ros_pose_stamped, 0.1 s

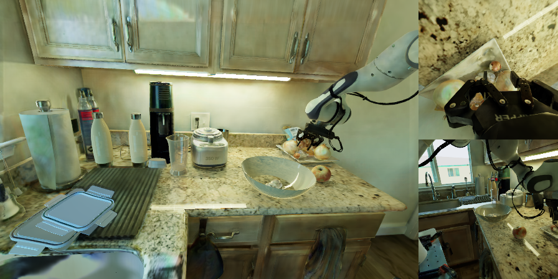R 736 -236 99, 32 -1 -95, 71 66 24, 51. Camera 89 679 439, 86 -39 -32, -40 -92 5
pose: {position: {x: 0.7357, y: -0.2363, z: 0.0991}, orientation: {x: 0.409, y: 0.898, z: 0.061, w: 0.153}}
gripper: {position: 0.0513}

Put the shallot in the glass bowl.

pose: {position: {x: 0.7396, y: -0.2357, z: 0.0900}, orientation: {x: 0.411, y: 0.898, z: 0.067, w: 0.140}}
gripper: {position: 0.0519}
